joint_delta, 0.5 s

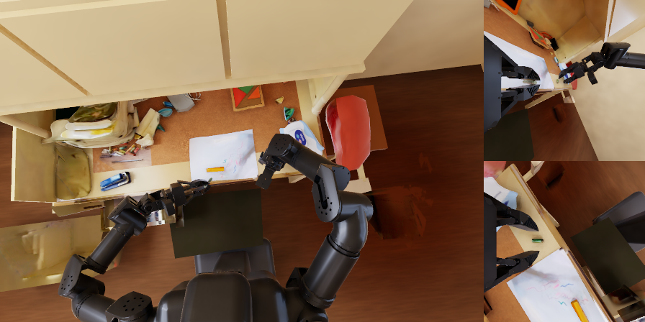R joints 52 -155 -18 -95 -20 -17 37, 455 -228 46, 1 0 -100, 55 84 1, 48. L joints -24 58 -49 -106 18 -17 -32, 396 45 94, 21 -94 -28, -88 -6 -47, 10. Camera 279 -84 1187, 18 -2 -98, -13 -99 0

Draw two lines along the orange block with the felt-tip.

R490502495503484491514501 L500500500500500500500490
